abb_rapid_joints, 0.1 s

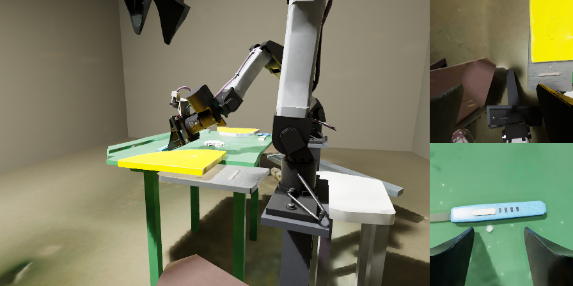R joints 50 134 84 14 46 25, 440 45 20, 91 -2 -41, -1 -100 3, 59. L joints 11 86 111 -87 5 11, 280 356 316, 49 1 -87, -1 -100 -2, 87. Camera -37 783 199, 39 -90 -20, -92 -40 0
T_ROB_R: MoveAbsJ [50.2,134.2,84.5,13.8,45.9,25.1], vmax, fine, tool0;
T_ROB_R: g_MoveTo 58.8;
T_ROB_L: MoveAbsJ [11.0,85.7,111.3,-86.6,4.7,10.7], vmax, fine, tool0;
T_ROB_L: g_MoveTo 87.0;

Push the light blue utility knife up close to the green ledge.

T_ROB_R: MoveAbsJ [50.7,134.4,83.6,15.7,47.4,26.1], vmax, fine, tool0;
T_ROB_R: g_MoveTo 57.6;
